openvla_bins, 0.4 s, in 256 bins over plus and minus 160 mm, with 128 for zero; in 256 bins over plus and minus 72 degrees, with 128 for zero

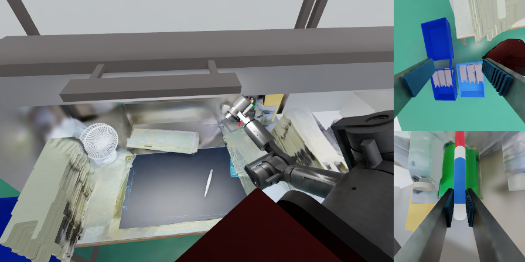R 239 -113 982, 37 -20 91, -90 -30 30, 16. L -560 270 295, -16 50 85, 98 14 10, 74. Base. Head -39 45. Camera 739, 0 -71 -71

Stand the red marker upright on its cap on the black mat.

100 147 83 129 117 117 0 128 128 128 128 128 128 255 128 128 128 128 128
